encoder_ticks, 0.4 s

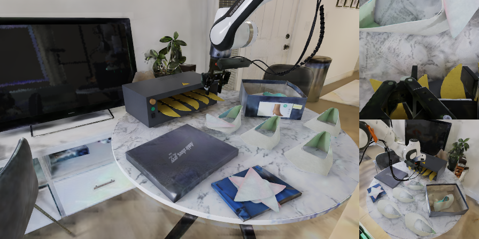R joints 0 39 -4 -96 4 144 8, 714 -42 149, 13 -1 -99, 25 97 2, 63. Camera 144 627 445, 69 -56 -45, -64 -77 -2
2048,2489,2005,956,2090,3690,2142,63

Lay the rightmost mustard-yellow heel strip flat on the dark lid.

1987,2524,2019,976,2085,3765,2018,63
